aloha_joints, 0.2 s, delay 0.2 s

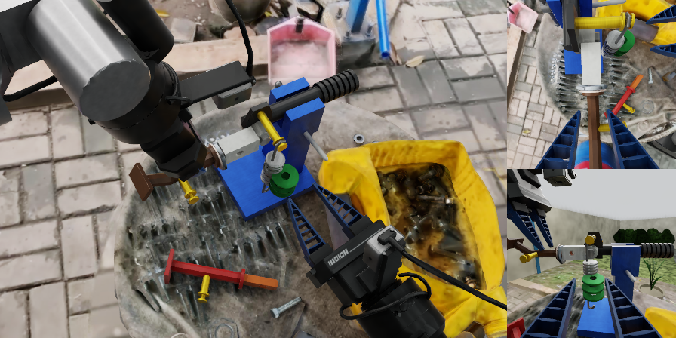R joints -2 -47 21 -115 -7 -11 -60, 447 -109 163, 77 62 11, 63 -78 0, 38. L joints -109 55 -83 -82 113 67 98, 474 45 205, 20 -33 -92, -86 -52 0, 34. Camera 94 1 849, 50 -5 -87, 3 -100 7
[-1.899, 0.956, -1.442, -1.423, 1.968, 1.165, 1.718, 0.33, -0.038, -0.816, 0.370, -2.008, -0.125, -0.184, -1.042, 0.38]

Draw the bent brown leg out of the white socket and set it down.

[-1.873, 0.930, -1.457, -1.419, 1.946, 1.129, 1.704, 0.03, -0.038, -0.816, 0.370, -2.008, -0.125, -0.184, -1.042, 0.38]
